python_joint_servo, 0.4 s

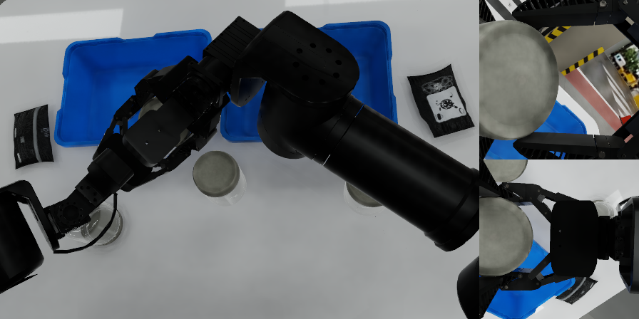R joints -40 -36 54 -109 26 3 68, 406 40 225, 5 56 -82, 59 65 48, 83. L joints -15 49 -60 -114 12 16 20, 446 34 183, 79 -52 -32, -61 -64 -48, 84. Camera 148 -190 841, 30 17 -94, 3 -99 -16
right.servo_j([-0.695, -0.635, 0.948, -1.903, 0.457, 0.049, 1.195])
right.gripper.move(0.083)
left.servo_j([-0.258, 0.861, -1.041, -1.989, 0.209, 0.281, 0.353])
left.gripper.move(0.084)

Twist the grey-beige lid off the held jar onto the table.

right.servo_j([-0.986, -0.500, 1.112, -1.626, 0.473, -0.450, 1.382])
right.gripper.move(0.042)
left.servo_j([-0.391, 0.942, -1.074, -1.992, 0.192, 0.285, 0.066])
left.gripper.move(0.043)
